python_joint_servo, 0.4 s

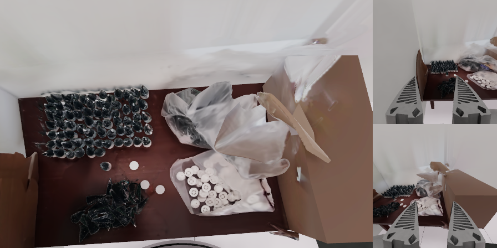R joints -119 1 9 -163 8 -28 9, 361 -225 196, 91 10 -40, 8 -99 -7, 108. L joints 129 -5 -9 -164 -4 18 -5, 333 274 214, 92 4 -38, 3 -100 -3, 119. Camera 513 3 842, 21 -4 -98, -3 -100 3
right.servo_j([-2.078, 0.014, 0.150, -2.841, 0.141, -0.487, 0.155])
right.gripper.move(0.108)
left.servo_j([2.250, -0.080, -0.152, -2.865, -0.073, 0.309, -0.090])
left.gripper.move(0.119)

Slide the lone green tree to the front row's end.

right.servo_j([-1.544, -0.136, 0.103, -2.761, 0.257, -1.048, 0.246])
right.gripper.move(0.084)
